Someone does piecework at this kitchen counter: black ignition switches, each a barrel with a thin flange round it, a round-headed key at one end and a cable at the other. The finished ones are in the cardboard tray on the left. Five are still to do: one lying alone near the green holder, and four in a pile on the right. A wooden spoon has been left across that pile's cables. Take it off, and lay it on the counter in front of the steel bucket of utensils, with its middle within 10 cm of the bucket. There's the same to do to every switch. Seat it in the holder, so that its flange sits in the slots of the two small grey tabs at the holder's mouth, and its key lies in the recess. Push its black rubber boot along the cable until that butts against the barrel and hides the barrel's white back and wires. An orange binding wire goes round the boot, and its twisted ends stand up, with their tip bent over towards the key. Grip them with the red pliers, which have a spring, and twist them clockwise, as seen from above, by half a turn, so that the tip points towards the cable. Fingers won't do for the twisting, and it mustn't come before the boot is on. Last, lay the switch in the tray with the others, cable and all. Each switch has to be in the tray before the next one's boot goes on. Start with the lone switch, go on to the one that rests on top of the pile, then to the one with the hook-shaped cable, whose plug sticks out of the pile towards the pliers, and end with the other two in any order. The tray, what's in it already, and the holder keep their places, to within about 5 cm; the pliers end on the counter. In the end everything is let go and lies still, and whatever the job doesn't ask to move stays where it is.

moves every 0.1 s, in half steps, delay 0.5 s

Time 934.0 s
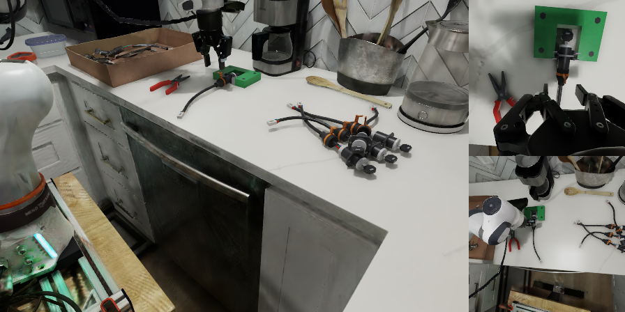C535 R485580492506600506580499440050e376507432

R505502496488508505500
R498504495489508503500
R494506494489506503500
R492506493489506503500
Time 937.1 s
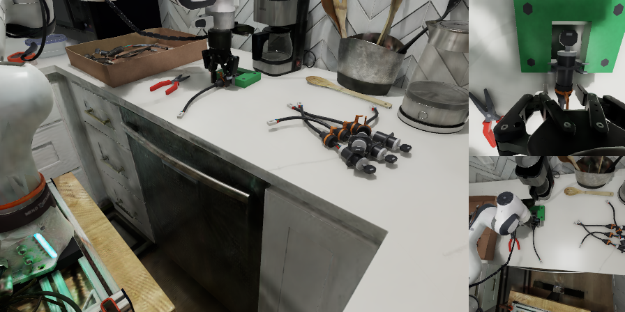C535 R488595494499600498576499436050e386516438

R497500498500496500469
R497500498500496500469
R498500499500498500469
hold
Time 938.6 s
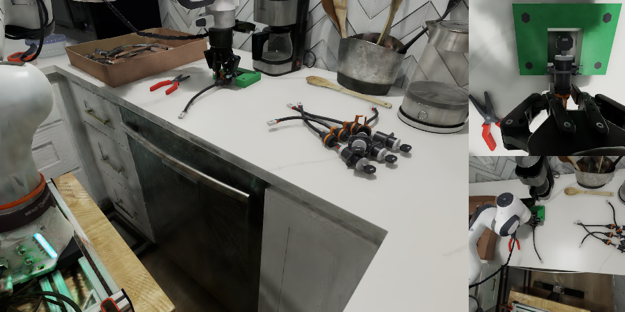C535 R490592494502600500576499435031e384516438

R439408514499458506490
R430440513497450505490
R427462512496446507490
R426474509494444506490
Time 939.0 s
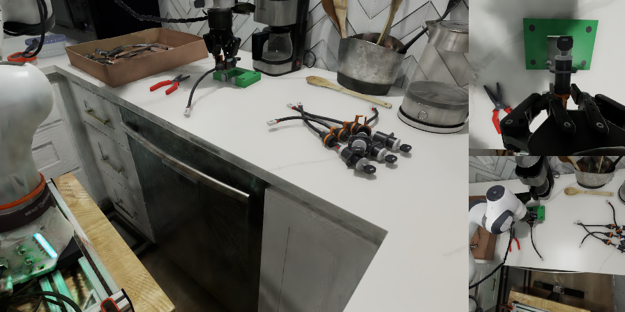C535 R490576495504600500578497438031e384513436

R429476504495444504490
R430474502497444505490
R430472502497444505490
R432472503500444504490
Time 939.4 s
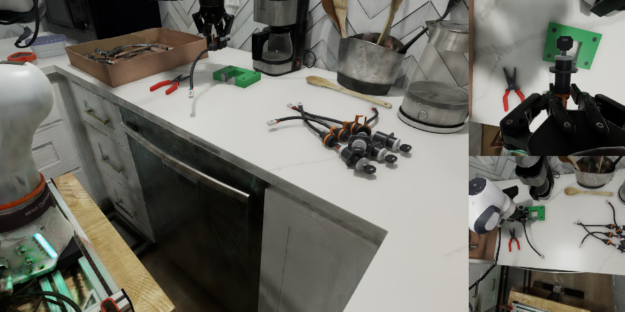C535 R482566499503600502591498458031e381507433

R433472506500444504490
R434472507500444504490e482446455
R436472508499444502490e484446454
R436474508501444503490
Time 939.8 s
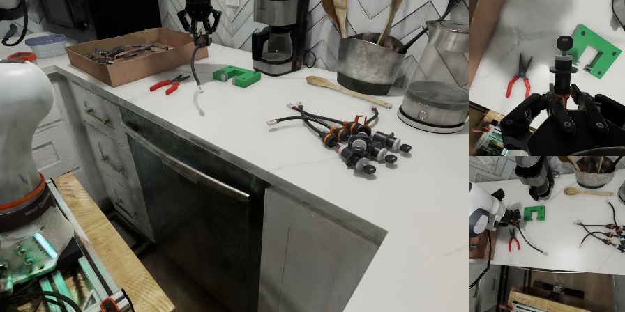C535 R472564502502600500599498486031e376505431

R434476511500444504490
R433480513499444506490
R438482513499444506490
R441482515499442506490
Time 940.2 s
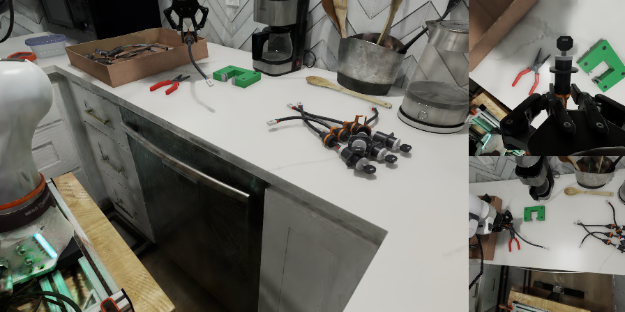C535 R462562504503600500599498515031e370502427

R444484514499442506490
R446484513499442506490
R448484514498444508490
R451484514498444508490e527454469
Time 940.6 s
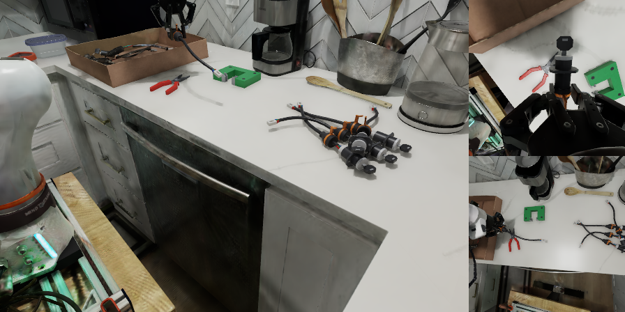C535 R452560506502600500590498543031e366499423

R453484517496442507490e532456472
R454482520496442507490
R453478522496442507490
R456476521496442507490
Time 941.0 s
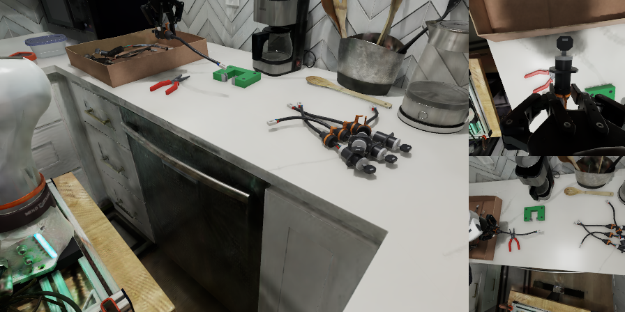C535 R444560509501600499574500567031e365496420

R458476522494442506490
R459478520494442503490
R460476519494444503490
R461476517492444502490
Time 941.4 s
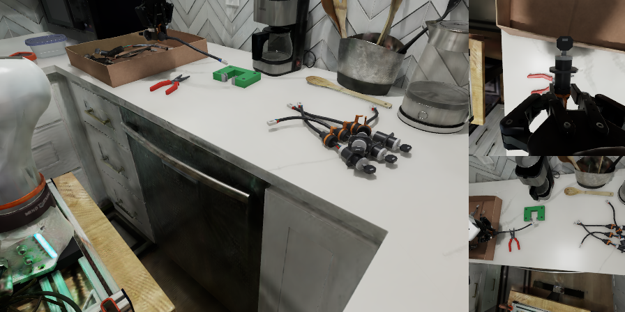C535 R437562511499600496552504585031e365494418

R461476517492444502490
R461474517492442502490
R462474515490442501490e531482494
R463474513490444501490e531482494
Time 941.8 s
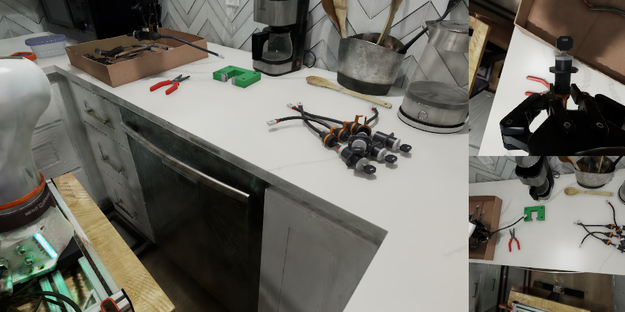C535 R429562515499600493522507597031e366493418

R462472515490444501490
R463470516492444502490
R465468517493444501490
R466470515492444498490
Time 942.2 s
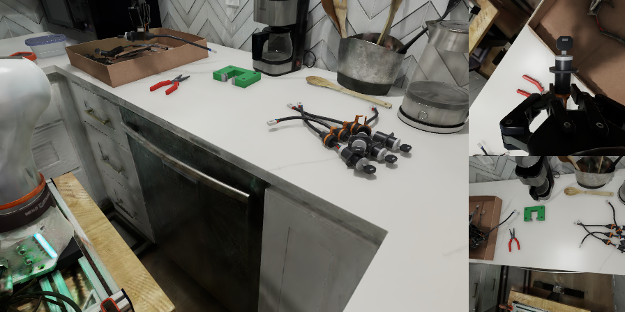C535 R423563517501599490496510599031e366493418

R466472515492444498490
R464474514493444496490
R463496516493444496490
R465516517494444494490
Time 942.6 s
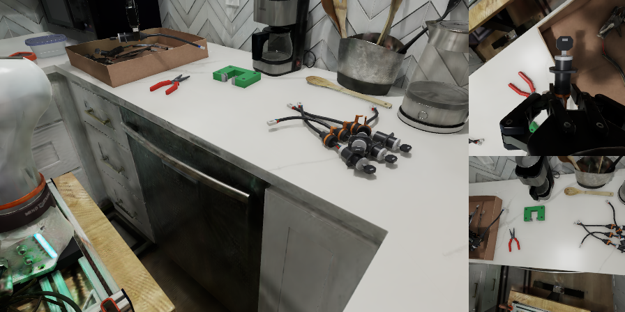C535 R416564520504599487468514594031e366493418

R478542515497458494490
R491562511498472495490e504496498
R503576506498484495490e505500503
R510556503500490496490
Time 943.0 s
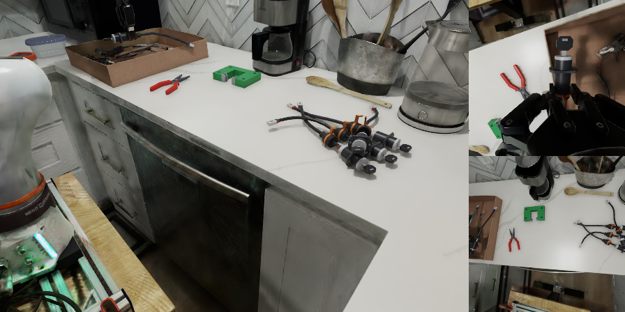C535 R410564522509598485443518580031e365493418

R511550504500494496490
R511540504
R510538506
R509534508
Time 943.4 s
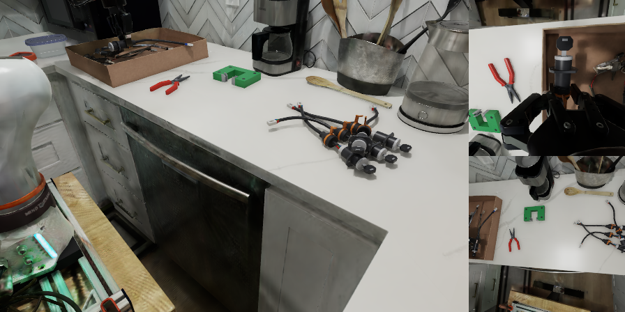C535 R405575524513598485430520569031e363495418

R508528509
R506520510
R504514509
R503510511
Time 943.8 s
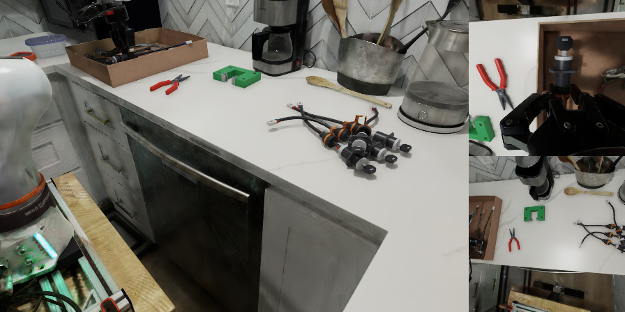C535 R406584523514598485429520568031e363496419

R501510510
R500510512
R500510512
R500506512
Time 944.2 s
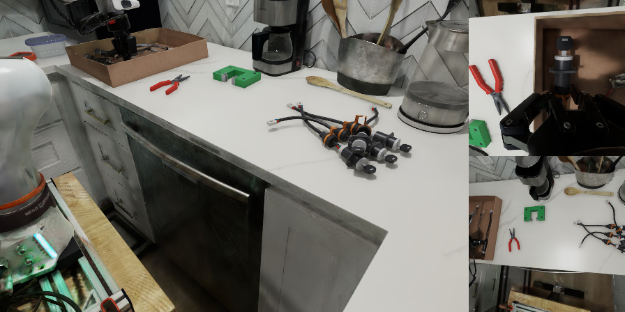C535 R406590522515598484429522567031e362497420

R502502513
R502496513
R502494513
R502494513
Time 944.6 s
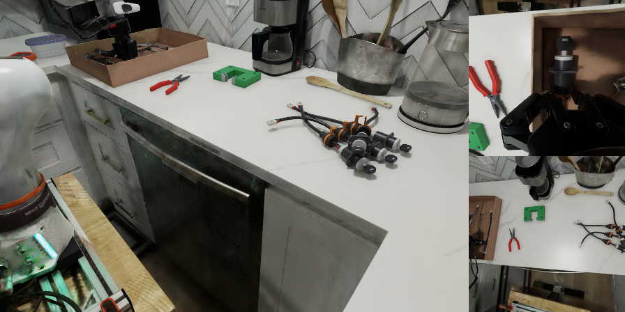C535 R406592522515598484429522567031e361498420

R502494513
R501492510
R500492509
R499490506
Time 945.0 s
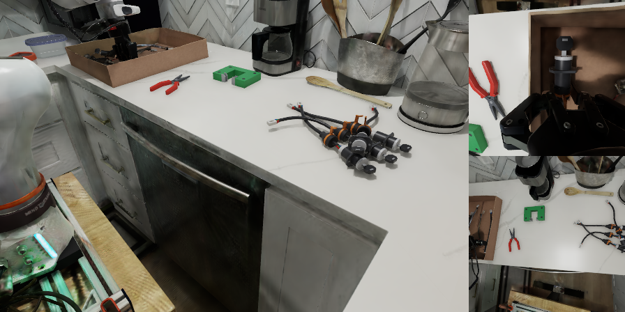C535 R406594522515598485429522567031e361498420

R498492503
R497492501
R497494498
R498496496
R498498495
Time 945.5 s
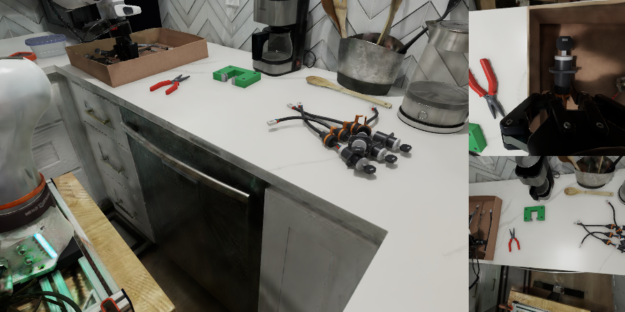C535 R407594524515598486429521567031e362498421

R499498493
R501498494
R501498494
R501500494
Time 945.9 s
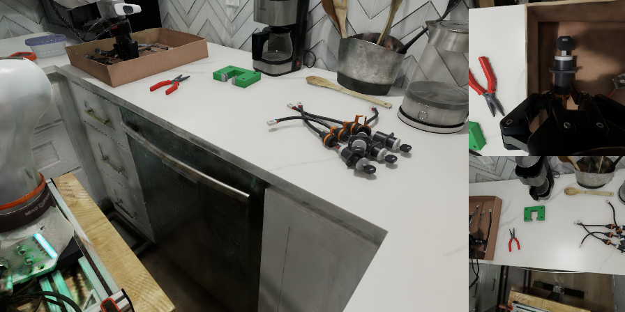C535 R406593524515598486429520567031e362498421

R501500494
R500500496
hold
hold
hold
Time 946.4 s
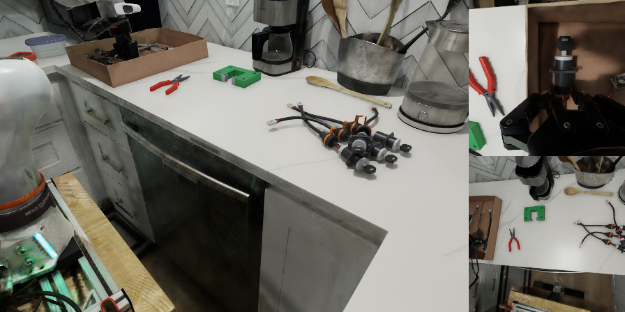C535 R406593524515598486429521567031e362498421

R498500499500500500514
R498500499500500500511
R498500499500500500511
R498500499500502500505
R499476497
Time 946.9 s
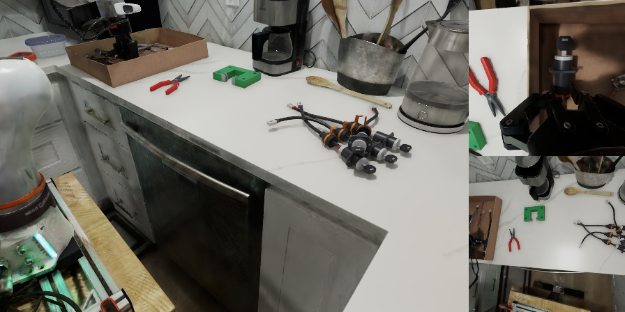C535 R407592524515598485429521567031e362498421

R501452498
R501410498
R502376501
R526370483502500501500
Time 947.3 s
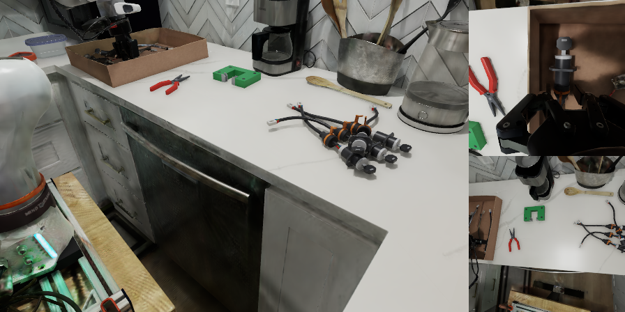C535 R406592524515598486428521567042e363497420

R548380463503498502500e537438450
R566422448e538438445
R571462439502496504500
R570490434502494504500
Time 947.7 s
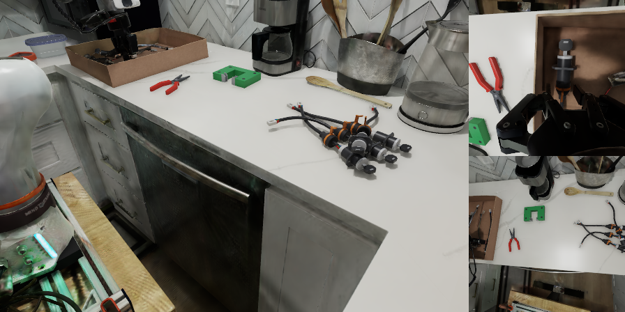C535 R407583523514598485428521566042e365494418

R547506453503492502500
R545510457505492503500
R550508457506492501500
R564506451506490501500
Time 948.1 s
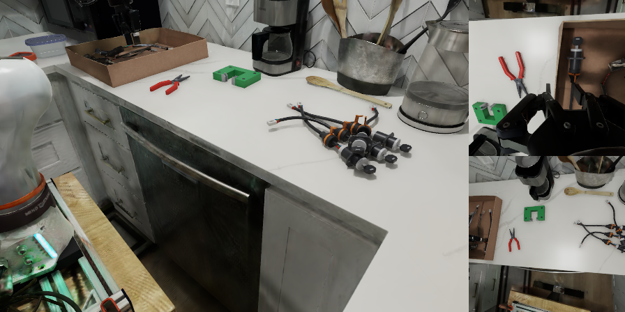C535 R418567516514598486429520567042e371486412

R548502463506492501500
R552500461507492504500e538468457
R556500458508492502500e544466454
R566500452508492502500
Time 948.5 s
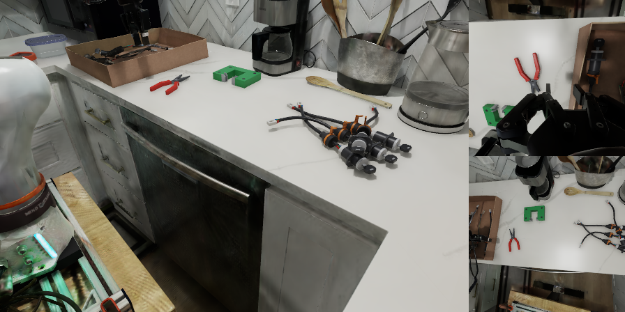C535 R425567509513598486428519566042e375481407

R547500465507492504500
R548500463509492505500
R556498463509492505500
R567498455508492502500
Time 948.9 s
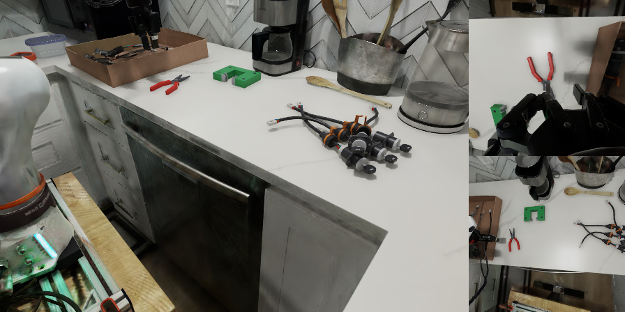C535 R436568501513598486426519565042e380477401

R550498468508492502500
R553498468507492504500e557480452
R556498465509492505500
R569498459510492503500
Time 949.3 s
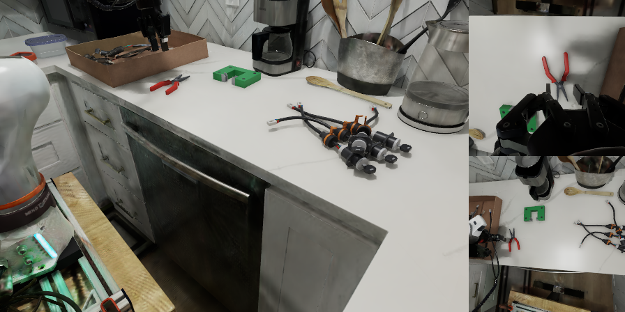C535 R443568495512599487425517564042e385473396

R552498472510496503500
R553498470510496506500
R557500468510496506500
R568500460510496503500
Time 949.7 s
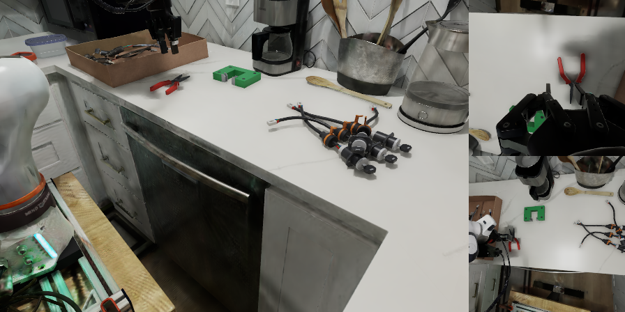C535 R452568487511599487423517561042e393471390

R551500474509500505500
R555500471510500506500
R562500468510500503500
R574500459508498502500
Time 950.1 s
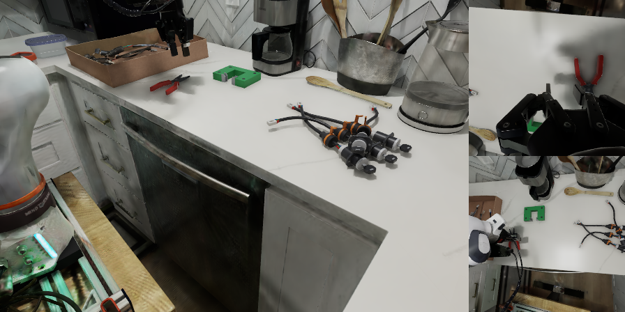C535 R463568479511599489420515558042e404469381

R557500472508496502500
R558498471508494502500
R565498466506494501500
R576500458506494501500
